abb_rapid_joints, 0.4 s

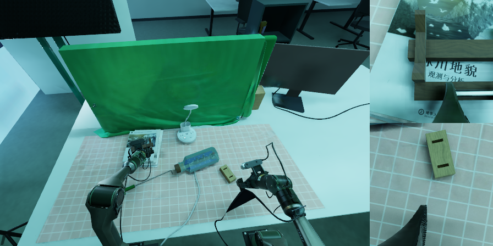R joints -3 59 -42 8 53 -18, 230 -282 160, 41 8 -91, 19 -98 0, 99. L joints -13 108 -68 46 21 -60, 480 265 72, 62 13 -77, 21 -98 0, 45. Camera -42 31 916, 66 -4 -75, -8 -100 -2
T_ROB_R: MoveAbsJ [-2.7,58.7,-41.7,8.1,53.3,-17.9], vmax, fine, tool0;
T_ROB_R: g_MoveTo 98.9;
T_ROB_L: MoveAbsJ [-13.5,108.4,-68.2,45.7,20.7,-59.9], vmax, fine, tool0;
T_ROB_L: g_MoveTo 45.2;

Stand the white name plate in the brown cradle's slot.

T_ROB_R: g_MoveTo 99.8;
T_ROB_L: MoveAbsJ [-13.3,108.2,-67.9,44.7,20.2,-58.8], vmax, fine, tool0;
T_ROB_L: g_MoveTo 58.2;
